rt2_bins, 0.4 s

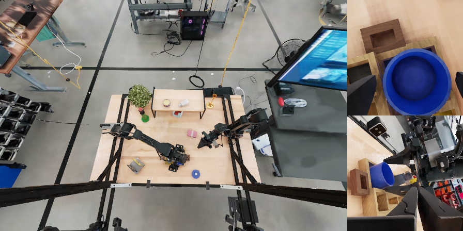R -121 -159 129, -61 78 -13, 23 33 92, 0. L -201 -30 48, -12 -40 -91, -96 29 0, 73. Camera -302 11 1037, 42 1 -91, 1 -100 0

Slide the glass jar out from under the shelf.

0 128 128 128 128 128 128 255 129 131 145 128 128 128 0
